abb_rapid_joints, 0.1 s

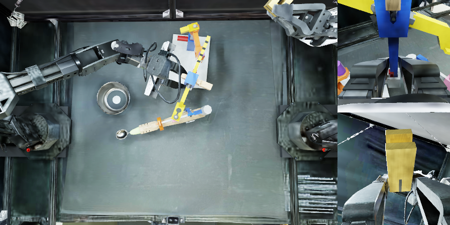R joints -66 -37 41 107 44 -34, 227 -198 432, 38 92 14, 35 -1 -94, 24. L joints 32 11 15 -84 46 113, 136 -47 206, -32 -87 -39, -92 38 -10, 11. Camera 1 -7 855, 8 2 -100, 0 -100 -2
T_ROB_R: MoveAbsJ [-65.8,-36.9,41.3,106.9,44.4,-34.0], vmax, fine, tool0;
T_ROB_R: g_MoveTo 24.0;
T_ROB_L: MoveAbsJ [32.0,11.4,15.0,-83.9,45.7,112.6], vmax, fine, tool0;
T_ROB_L: g_MoveTo 11.3;

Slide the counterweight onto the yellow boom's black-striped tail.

T_ROB_R: MoveAbsJ [-61.5,-34.7,41.3,115.7,44.4,-30.9], vmax, fine, tool0;
T_ROB_R: g_MoveTo 0.0;
T_ROB_L: g_MoveTo 0.0;
